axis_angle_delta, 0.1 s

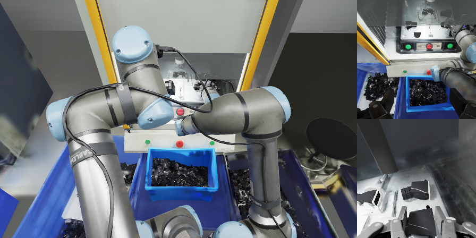R 791 -127 46, 92 1 -40, -8 -97 -22, 49. L 381 104 345, 48 -3 -88, -3 -100 2, 87. Camera -139 20 844, 64 0 -77, 0 -100 1

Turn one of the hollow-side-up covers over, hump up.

right position: -0.3 0.0 0.4; rotation: -0.76 0.12 0.64 0.2; gripper: 4.9
left position: 0.0 0.0 0.0
